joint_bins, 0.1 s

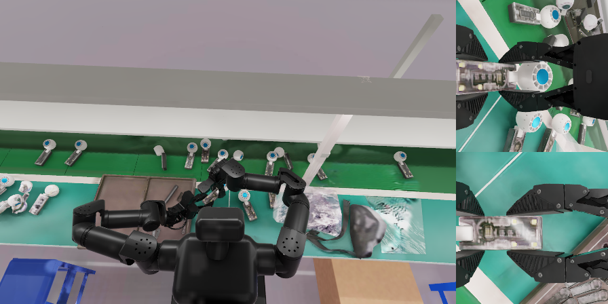R joints -74 -25 86 -107 12 39 89, 396 22 82, -4 3 -100, 71 71 -1, 43. L joints -84 75 -125 -140 67 5 28, 351 66 86, 58 -58 -57, -70 -71 0, 43. Camera -179 -20 1342, 55 -1 -83, 2 -100 2

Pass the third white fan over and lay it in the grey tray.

128 128 128 128 128 128 128 76 128 128 128 128 128 128 128 63
